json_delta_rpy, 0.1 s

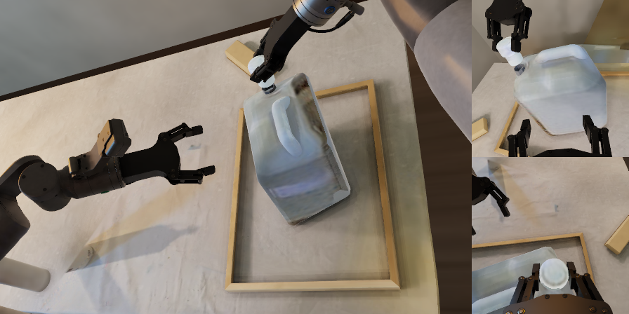R 546 68 271, -8 77 -63, 100 10 -1, 36. L 415 165 224, 50 -75 -44, -87 -44 -22, 71. Camera 142 -207 717, 41 48 -78, 22 -88 -43

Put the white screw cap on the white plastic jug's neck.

{"right": {"position": {"x": -0.2, "y": 2.1, "z": -1.0}, "grip": 0.00}, "left": {"grip": 1.00}}
